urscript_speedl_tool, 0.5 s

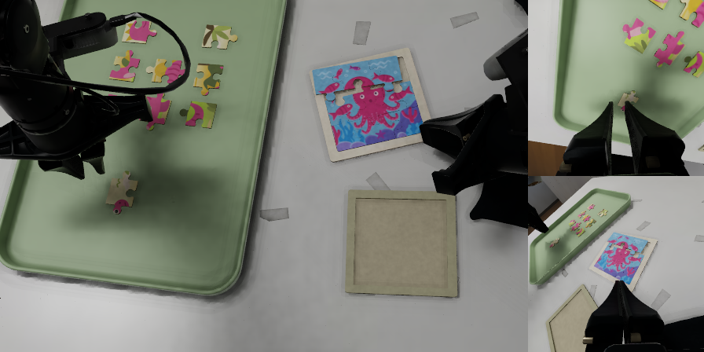R 75 675 306, -71 58 39, 66 38 65, 0. L -269 659 286, -1 100 -7, 97 3 24, 15. Camera 709, -13 92 37, 99 14 0

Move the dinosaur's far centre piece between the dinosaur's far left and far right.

speedl(in_tool([0.000, 0.000, 0.000, 0.00, 0.00, 0.00]), a=5) # right
rq_move(255) # right
speedl(in_tool([-0.050, 0.014, 0.038, -0.03, 0.06, 0.50]), a=5) # left
rq_move(217) # left
